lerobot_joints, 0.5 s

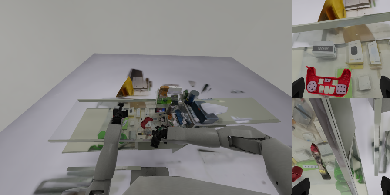R joints -51 -37 105 98 133 42 -1, 369 -3 99, 6 32 -95, -98 21 1, 89. L joints -5 9 1 -98 -1 40 -1, 606 305 229, 80 11 -59, 1 -98 -18, 89. Torso joints -65. Base. Camera 159 61 939, 66 0 -75, 0 -100 1
{"right_j1.pos": -50.5, "right_j2.pos": -37.2, "right_j3.pos": 104.6, "right_j4.pos": 98.1, "right_j5.pos": 133.2, "right_j6.pos": 41.5, "right_j7.pos": -1.4, "right_grip.pos": 99, "left_j1.pos": -4.9, "left_j2.pos": 9.5, "left_j3.pos": 0.5, "left_j4.pos": -98.4, "left_j5.pos": -0.6, "left_j6.pos": 40.5, "left_j7.pos": -0.9, "left_grip.pos": 99, "t1.pos": -65.0, "forward.pos": 0.0, "left.pos": 0.0, "turn_left.pos": 0.0}

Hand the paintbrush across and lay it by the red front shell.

{"right_j1.pos": -50.5, "right_j2.pos": -37.2, "right_j3.pos": 104.6, "right_j4.pos": 98.1, "right_j5.pos": 133.2, "right_j6.pos": 41.5, "right_j7.pos": -1.4, "right_grip.pos": 99, "left_j1.pos": -4.9, "left_j2.pos": 9.5, "left_j3.pos": 0.5, "left_j4.pos": -98.4, "left_j5.pos": -0.6, "left_j6.pos": 40.5, "left_j7.pos": -0.9, "left_grip.pos": 99, "t1.pos": -65.0, "forward.pos": 25.3, "left.pos": 1.8, "turn_left.pos": 0.0}
